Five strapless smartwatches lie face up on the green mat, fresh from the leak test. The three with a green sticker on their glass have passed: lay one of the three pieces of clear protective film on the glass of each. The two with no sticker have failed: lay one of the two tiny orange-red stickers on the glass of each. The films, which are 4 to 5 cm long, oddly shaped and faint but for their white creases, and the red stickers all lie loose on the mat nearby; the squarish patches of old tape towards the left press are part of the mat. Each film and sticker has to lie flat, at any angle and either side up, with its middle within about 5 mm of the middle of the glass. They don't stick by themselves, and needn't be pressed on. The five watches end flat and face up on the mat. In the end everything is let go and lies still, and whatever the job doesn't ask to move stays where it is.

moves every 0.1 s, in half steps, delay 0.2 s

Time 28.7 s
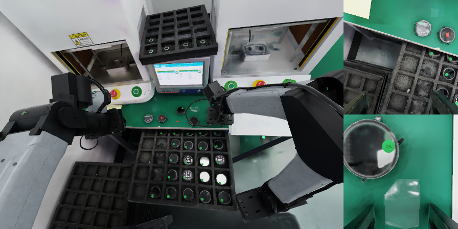C557 R531652332505596528599500484052 L435598307491590543597499523060

R502510499
R502510499
R502510499498500500474
R502510499498500500474
R503510495496500499485
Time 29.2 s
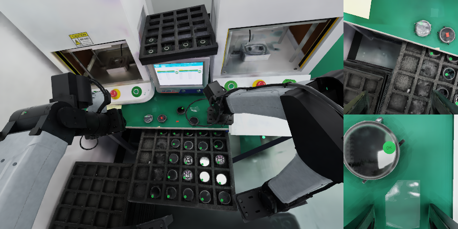C557 R531652332504596529599500484047 L435598307491590543597499523060

R504504491494500499495
R504504491496500499495
R504504491496500499495
R504484491494500499505
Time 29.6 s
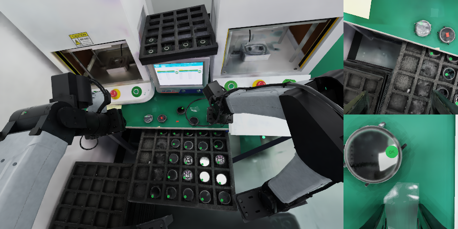C557 R531652333504595530599500484031 L435598307491590543597499523060

R504462491
R496436499
R486412513
R466404545
R455408563505498503500
R470446554
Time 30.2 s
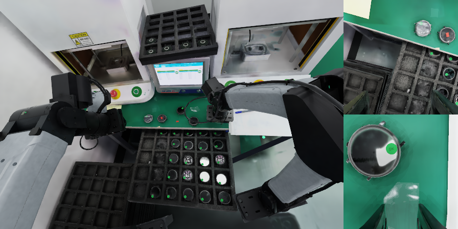C557 R530647333506596526599498484031 L435598307491590543597499523060

R492486533
R510506509493500496500
R513502507
R505486512
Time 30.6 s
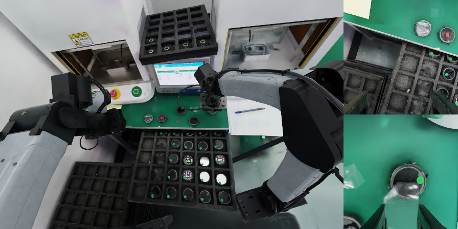C557 R525642341505596527599499485031 L435598307491590543597499523060

R505480514
R503478513
R503478513
R503478513
